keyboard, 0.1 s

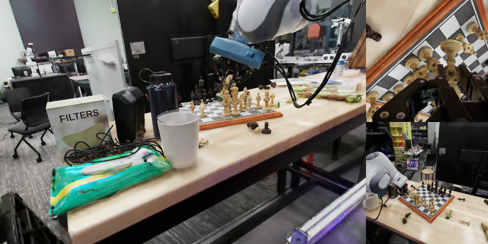R 136 117 690, -20 86 46, -85 -38 35, 25. Camera 266, -3 32 95, 100 8 0

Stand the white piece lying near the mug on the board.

> a11 f5 w5 i5 q5 l4 x25
